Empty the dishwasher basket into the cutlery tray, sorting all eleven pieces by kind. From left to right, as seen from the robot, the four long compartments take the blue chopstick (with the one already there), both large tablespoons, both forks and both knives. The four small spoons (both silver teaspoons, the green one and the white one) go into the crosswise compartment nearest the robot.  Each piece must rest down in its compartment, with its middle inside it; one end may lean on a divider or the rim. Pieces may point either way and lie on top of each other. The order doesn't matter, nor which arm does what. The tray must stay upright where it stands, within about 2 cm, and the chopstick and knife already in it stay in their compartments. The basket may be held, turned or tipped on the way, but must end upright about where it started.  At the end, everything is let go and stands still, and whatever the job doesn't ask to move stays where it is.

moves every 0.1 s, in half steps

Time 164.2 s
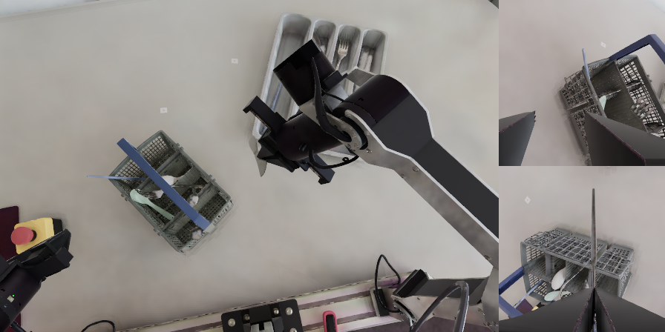C574 R504628290453588504573541446002 L418638256504575565588466534039

R553530546519500485498
R552530547519500485498
R553530546519500487498
R555532546519500487498
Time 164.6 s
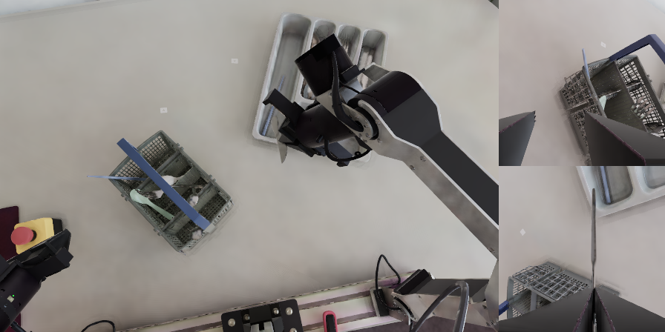C574 R514634299462591515578541453002 L418638256504575565588466534039

R555532546517502484498
R555532546517502484498
R554532544517500484498
R554532544515502484498
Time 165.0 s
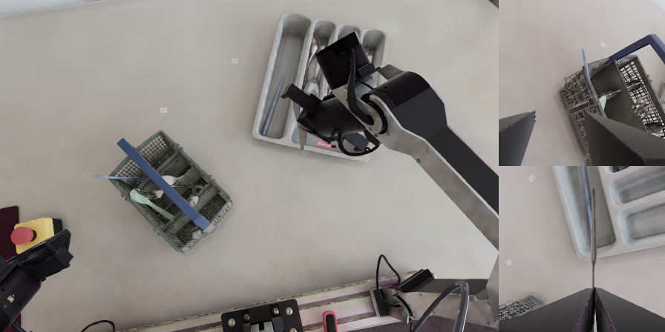C574 R524640309471592526583538458002 L418638256504575565588466534039

R554532542515502484498
R556534544516502482498
R556536542514502481498
R554536542514502483498
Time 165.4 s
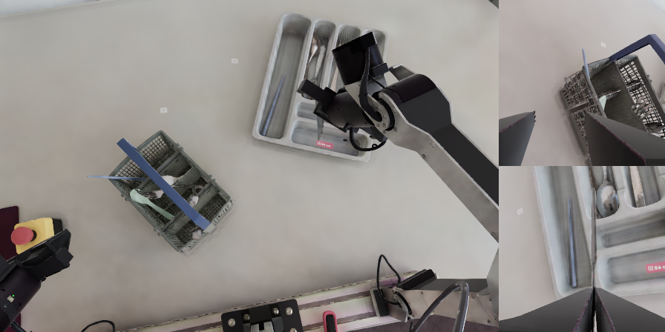C574 R534644317481591538587533463002 L418638256504575565588466534039

R556536542514502483498
R557540540512502483498
R557542540512504483498
R554542542512504483498
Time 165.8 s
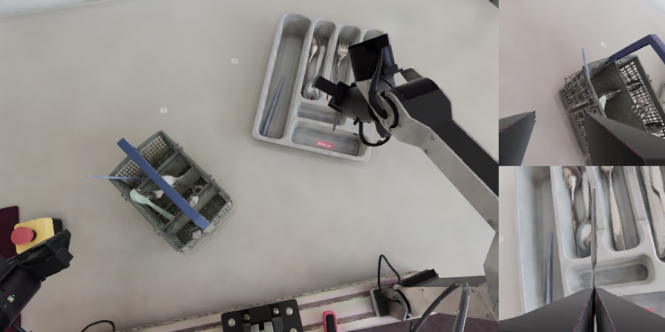C574 R545650326492588547590527465002 L418638256504575565588466534039

R555540540512502483498
R557540540512502483498
R557540540512504483498
R555544540512504483498
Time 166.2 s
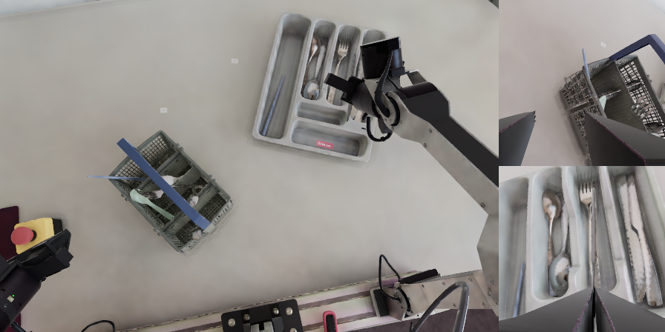C574 R555656335502583555592520467002 L418638256504575565588466534039

R553546537512504483498
R554548535510502482498
R552550537510502482498
R547554537510500482498
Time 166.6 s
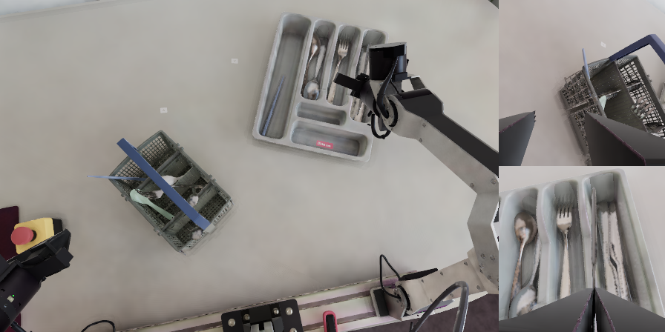C574 R565663344511577563594512469002 L418638256504575565588466534039

R538554533507498485498
R526542518503500490498
R519536514503500490498
R514534515505498491498
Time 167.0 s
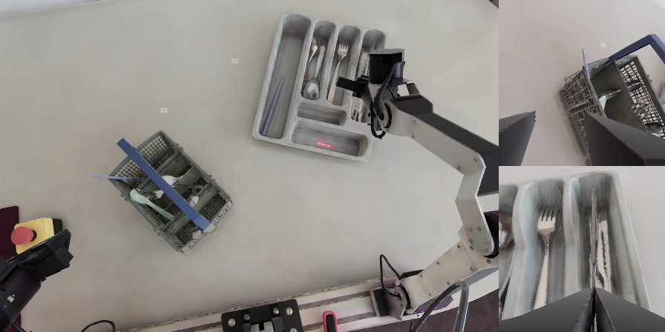C574 R569670348515574566595506471002 L418638256504575565588466534039

R514532515504498493498
R512530510502498492498
R509526505500500494498
R507520504501500496498
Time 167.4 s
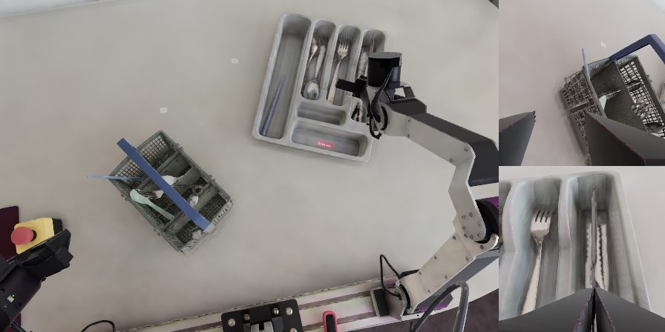C574 R570674351517572568596503473002 L418638256504575565588466534039

R506518506502500494498
R507518504
R505520504501500496498
R503516503501500496498
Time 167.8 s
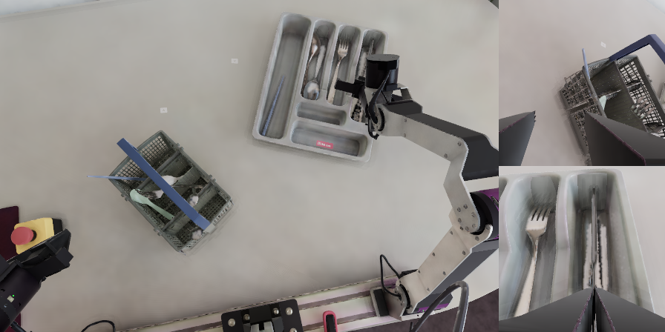C574 R571676352518570569596502474002 L418638256504575565588466534039

R504512499
R503508497
R502504499
R502504499
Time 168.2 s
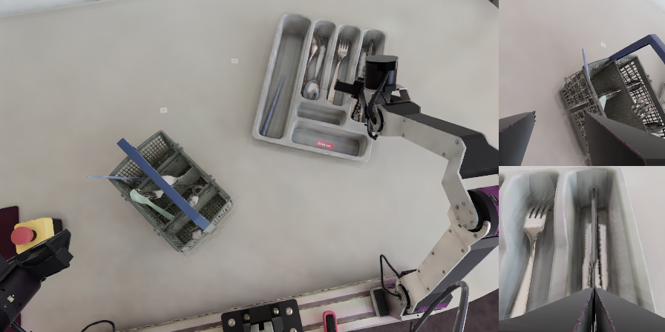C574 R571677352518570569596501473002 L418638256504575565588466534039

R502504499
hold
hold
hold
hold
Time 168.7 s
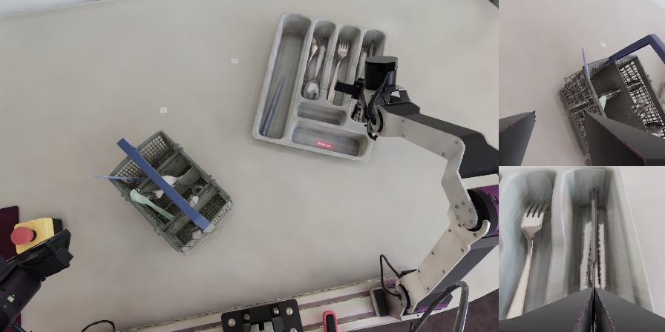C574 R572678352519570569596500473002 L418638256504575565588466534039

R500500500500500500514 L505498506498508501505
R500500500500500500514 L511496512498514501505
R499482498500500500511 L519496518496526501500
R499468496 L526494525494536500500
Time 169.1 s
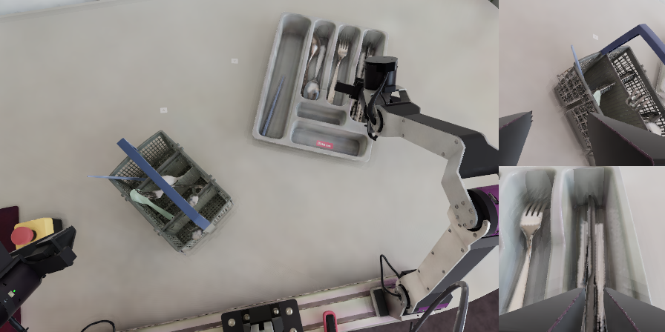C574 R572678352519571568596500473015 L420637258511577563592468523043

R497448495 L527496527492538500500
R497432497 L529496530492538500500
R498422487501496502500 L531498528492538498500
R497422474498494506500 L531500528492540498500
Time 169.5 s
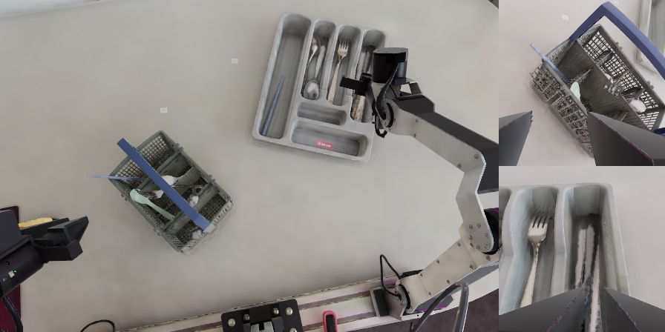C574 R572668349518572566597499474015 L426636263526579555595469499043

R502430459495492509500 L531502528490540499500
R509440449493492508500 L531504528490538499500
R512450439493492510500 L534506527490540497500
R512460433490492512500 L534508525490540497500
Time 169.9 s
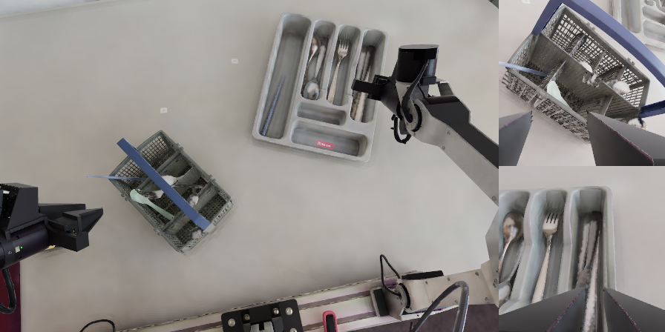C574 R573658339510577563598504480015 L432637268539582542592469474043

R513464431492492512500 L535510523490538497500
R513464431492492512500 L535510521492540498500
R511466430494492513500 L535512521492540498500
R511468430494494513500 L535514521492538500500
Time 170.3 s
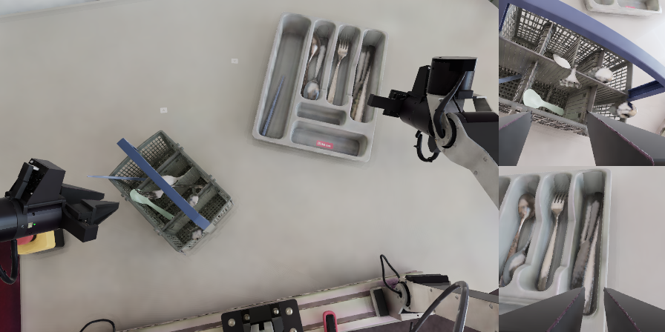C574 R575652326499581559598512485015 L438638271549583526581468452043

R509468430496494513500 L531514516492530498500
R509468430496494513500 L524512511494522498500
R509470430498494512500 L513506506496512499500
R509470430500496513500 L505502504
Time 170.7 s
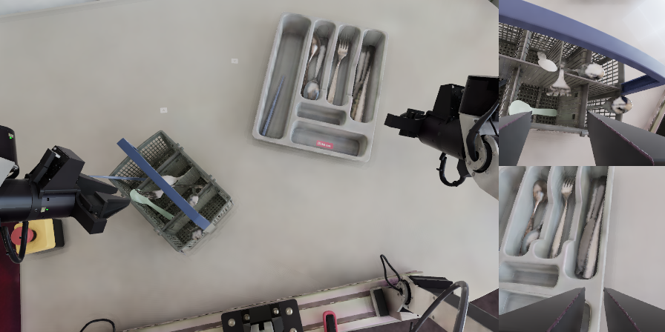C574 R576647313490582557598520490015 L442640273552584518575466443043

R508472427500498513500
R507472429502498513500
R505472430505500512500
R505474435505502512500
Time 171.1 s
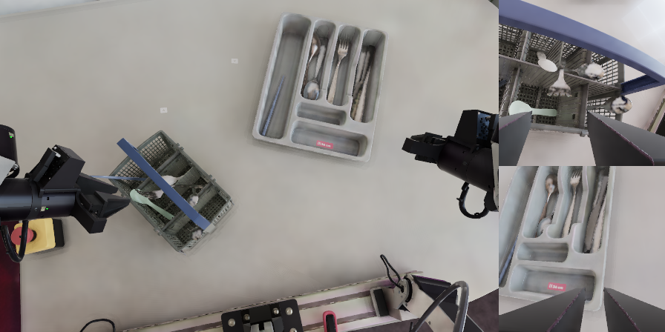C574 R577642300482580557596528491015 L442640273552584517574466443043

R502482453504500507500
R501486463503502505500
R500488465503502505500
R500488466503502505500
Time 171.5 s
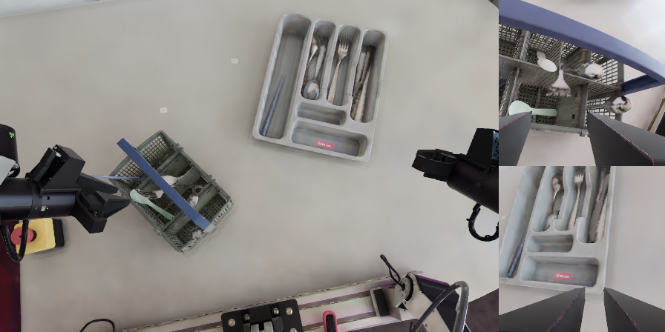C574 R578639293480578559595531491015 L442640273552584517574465443043

R500490473
R498492479501500504500
R498494480
R498494480503500505500
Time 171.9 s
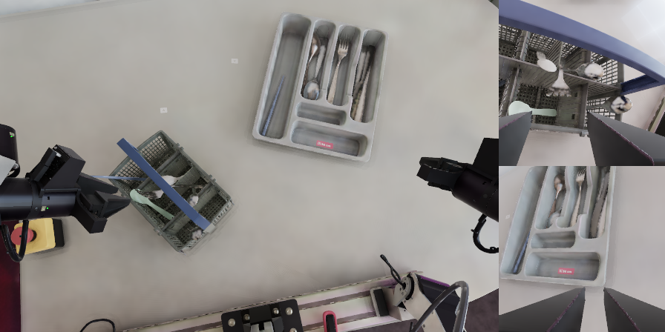C574 R578638290478577560594533491015 L442640273552584517574465443043

R498494480
R500494481
R498496485501502502500
R497496491
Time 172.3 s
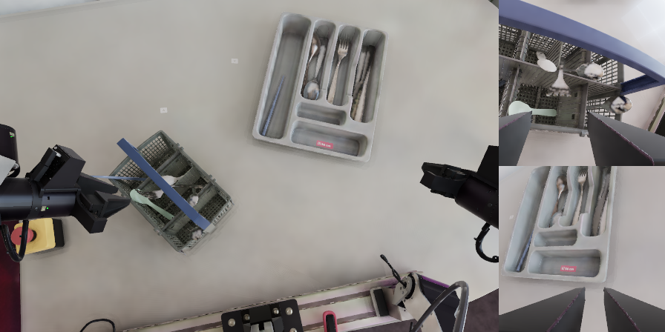C574 R578637287478576561594534491015 L442640273552584517574465443043

R497498495
R497500497
R497500497
R497500497
hold
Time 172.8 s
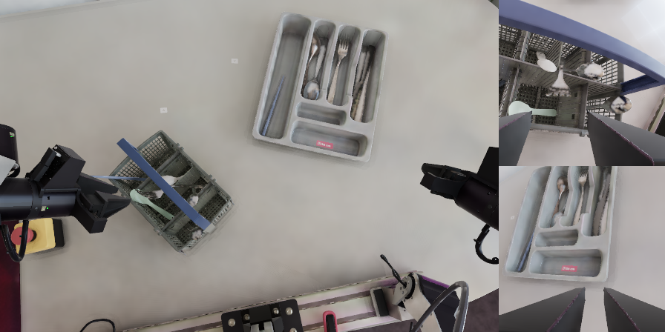C574 R578636287478576561593535491015 L442640273552584517574465443043

hold
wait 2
L509512505
L518526510
L515522507
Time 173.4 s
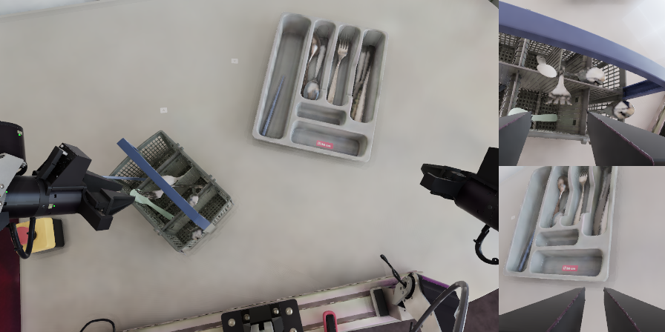C574 R577636287478576561593535491015 L444642275552583518574466442043

L514524502
L513522506
L515522505
L508516500
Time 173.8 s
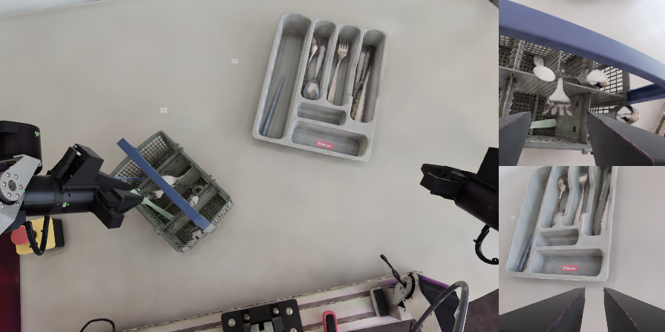C574 R577636287478576561593535491015 L446645276552583517574466442043

L506514502
L506514502
L508516502
L508516502
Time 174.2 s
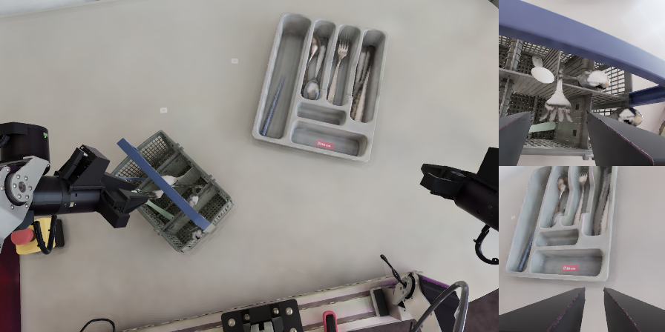C574 R577636287478576561593535491015 L448647276553583517574466442043

L508516502
L506514502
L502508501
L500504500
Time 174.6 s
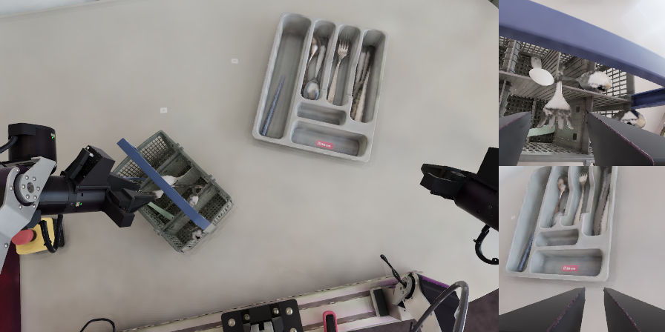C574 R577636287478576561593535491015 L449649276553583517574466442043

hold
hold
L500502500500500500460
L500502500500500500460
L500502500500500500470
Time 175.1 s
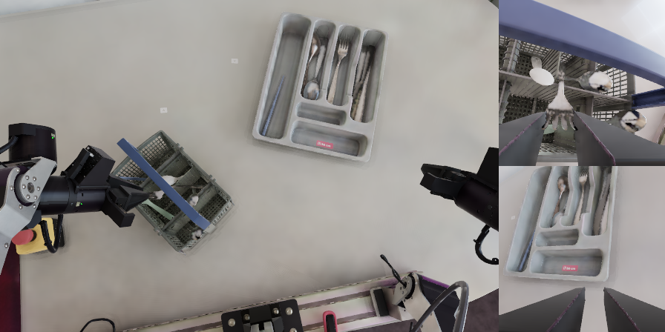C574 R577636287478576561593535491015 L449649276553583517574466442023

L500502500500500500477
L500502500500500500477
L500502500500500500477
L493484496
L483466493
L476444484502498501490
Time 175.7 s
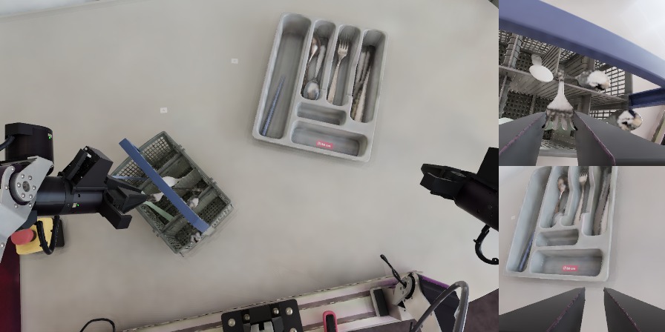C574 R577636287478576561593535491015 L448647275553584515573464442023

L469430484506494500490
L468416475512490502490
L468410469515488505490
L473404452521486506490
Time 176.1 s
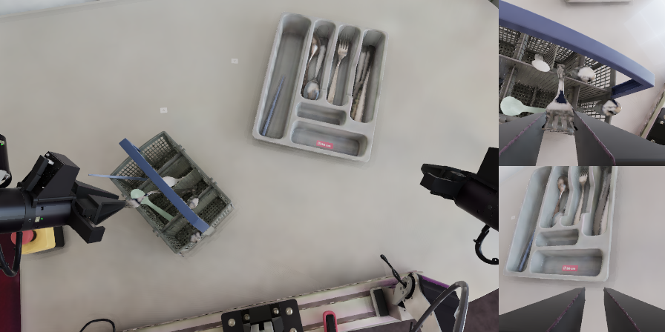C574 R577636287478576561593535491015 L442633269551583522577468445023

L476402440524482510490
L486410429526480510490
L493418427528480511490
L501436429524482510490
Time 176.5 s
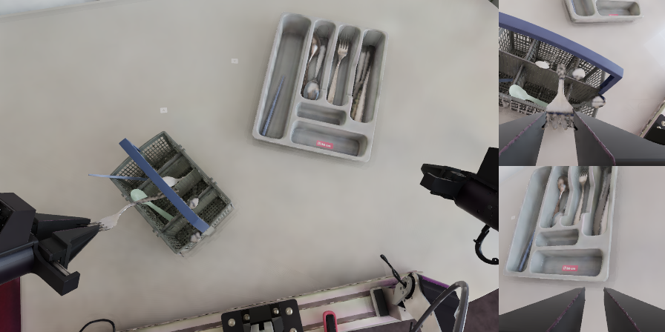C574 R577636287478576561593535491015 L440618258543581540584480450023

L504448432520484508490
L507462444517488507490
L507474456513490506490
L506482466509492505490
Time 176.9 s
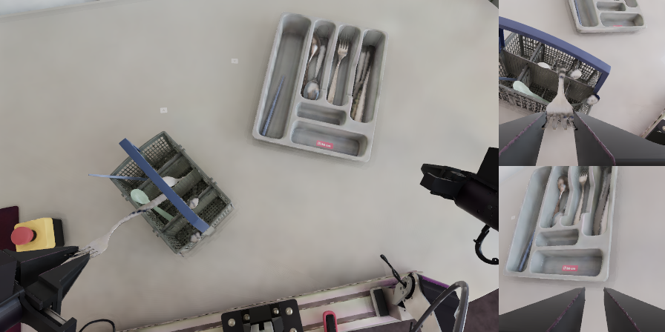C574 R577636287478576561593535491015 L441612249536578550589488455023

L504486472507494504490
L503488478508496502490
L504490480506496502490
L503490482504496501490
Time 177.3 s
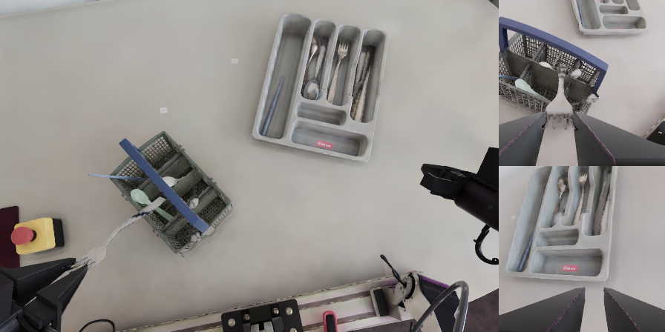C574 R577636287478576561593535491015 L441611245534577554590491457023

L506490481506496502490
L506490481506496502490
L505492485
L501496490
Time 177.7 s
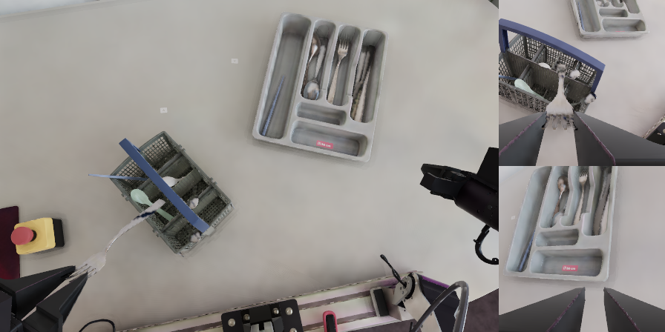C574 R577636287478576561593535491015 L442610243533576556591492458023

L500496494
L499496496
L499496496
L499498496
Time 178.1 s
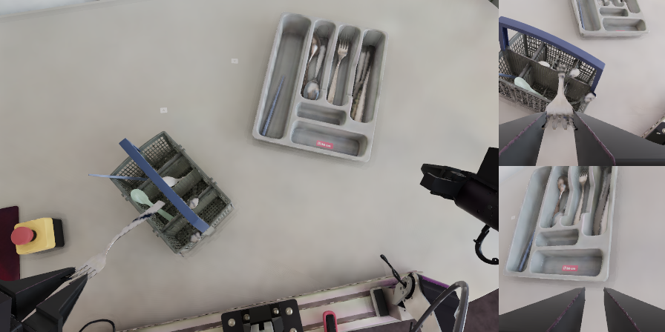C574 R577636287478576561593535491015 L442610243532576556591491459023

hold
hold
hold
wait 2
L500482500503496503490
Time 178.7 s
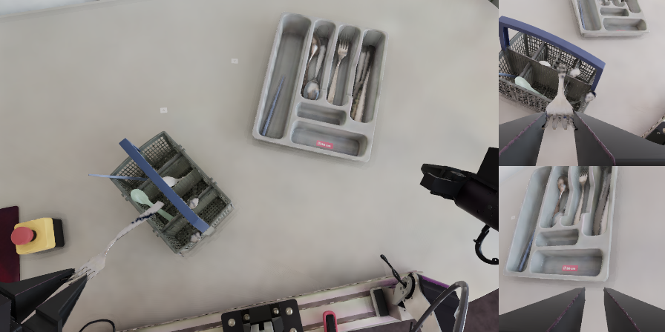C574 R577636287478576561593535491015 L442610242531577556591492460023

L500464500504490507490
L509442513508490507490
L517430526511494504490
L530448547507500498490
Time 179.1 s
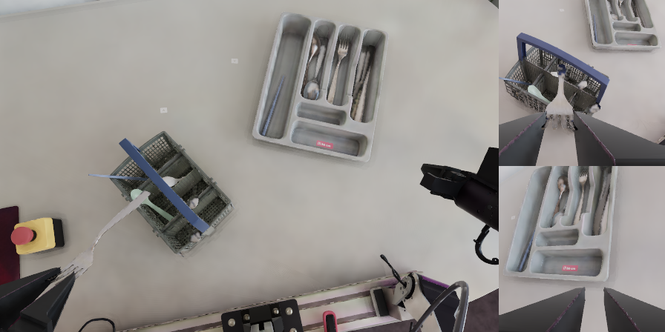C574 R577636287478576561593535491015 L443600244524575562595495469023

L540470560502506494490
L548494567494510494490
L550506568491508495490
L553514564490508497490
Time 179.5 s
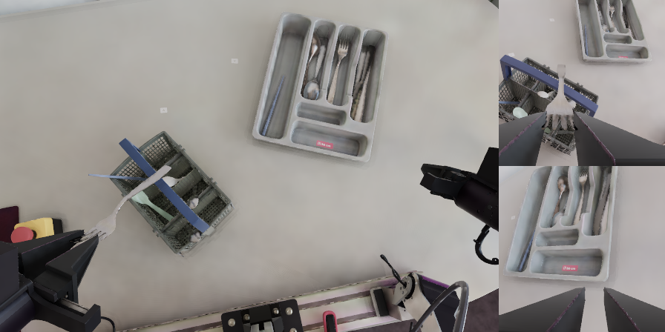C574 R577636287478576561593535491015 L451598256528576559594491467023

L555518561490508499490
L557522559488506498490
L557524559490504499490
L557528559492504500490
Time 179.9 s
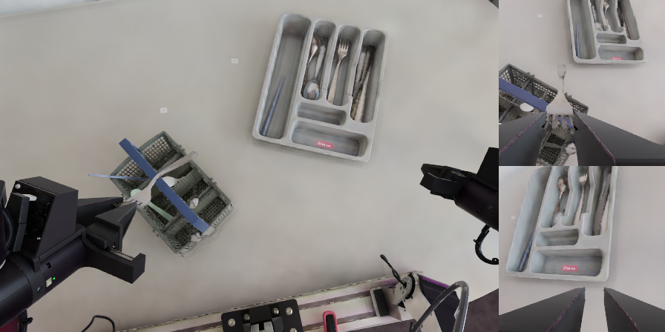C574 R577636287478576561593535491015 L460602266530579554593488466023

L558528557491502501490
L556532555491502501490
L559532554491502501490
L558536551493500502490
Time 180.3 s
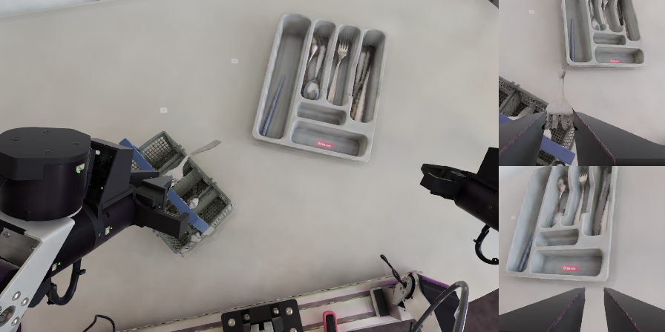C574 R577636287478576561593535491015 L470607276529582550593487467023

L559536552493500502490
L558538549493500504490
L558538551494500505490
L560540550
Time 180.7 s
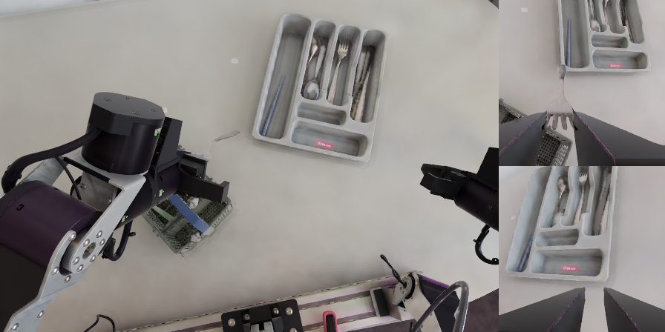C574 R577636287478576561593535491015 L479613285527584547594487468023

L560540550499500504490
L559542547498498506490
L561540546
L563540547501500504490
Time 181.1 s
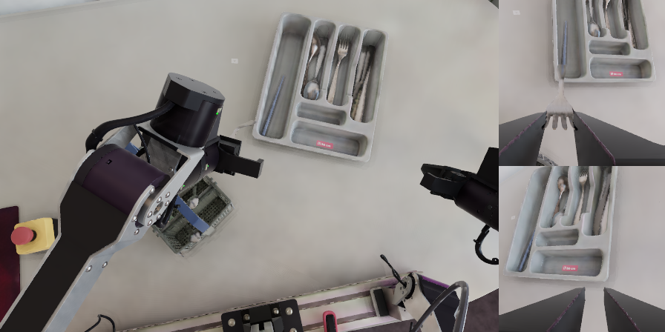C574 R577636287478576561593535491015 L489620293524585547595490470023

L561540548503500505490
L563540547503500503490
L563540547505500504490
L563540547508500502490
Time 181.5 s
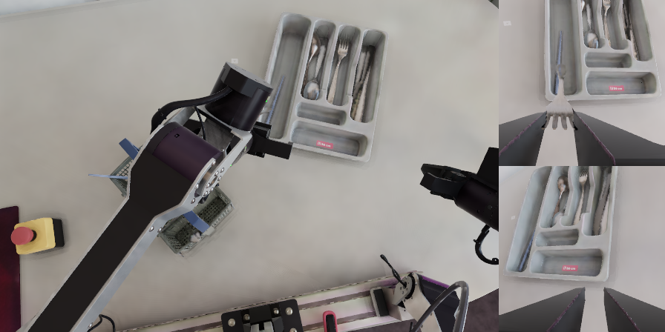C574 R577636287478576561593535491015 L499626302522584550595494470023

L563540547508500502490
L564538545508500500490
L563538547508500500490
L564538545511502499490
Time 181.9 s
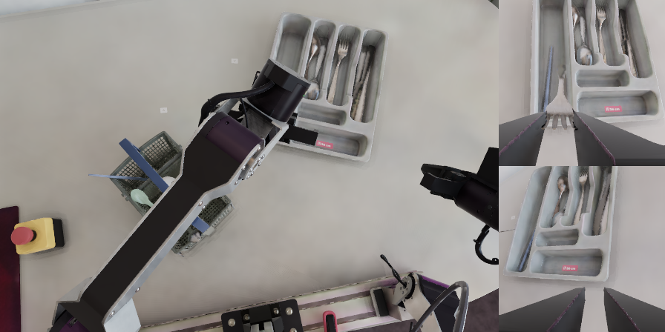C574 R577636287478576561593535491015 L509632311521580556595496470023

L563538547511502499490
L564538545511502499490
L564538545513502498490
L564540545514502496490
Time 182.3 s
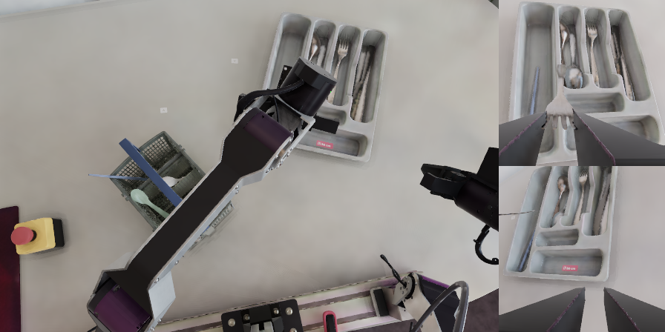C574 R577636287478576561593535491015 L520637320522575562595497469023

L564542543514502496490
L562542542514502496490
L563544540516502496490
L563546540516502495490
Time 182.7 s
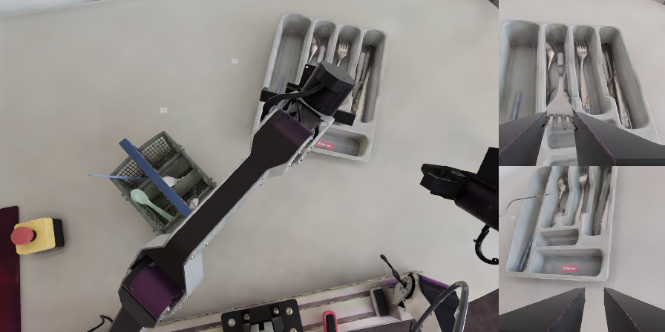C574 R577636287478576561593535491015 L530643329525567570595497469023

L564548538516502495490
L560552537518502495490
L558554537518502495490
L555560533518500495490
